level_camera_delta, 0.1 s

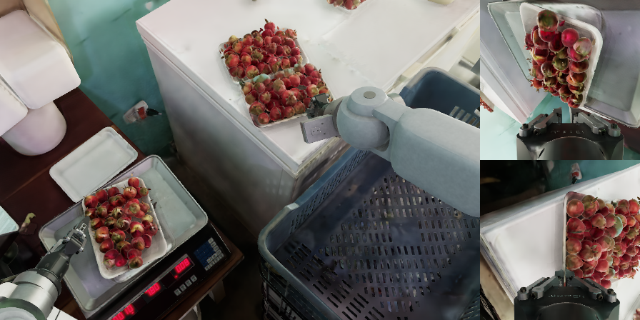R 159 760 530, -17 78 60, -26 -63 73, 3. L -330 780 267, 6 57 82, -74 57 -35, 14. Camera 979, 0 88 47, 100 0 0

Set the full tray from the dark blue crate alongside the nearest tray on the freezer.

R500508496498500500497 L500500500500500500499
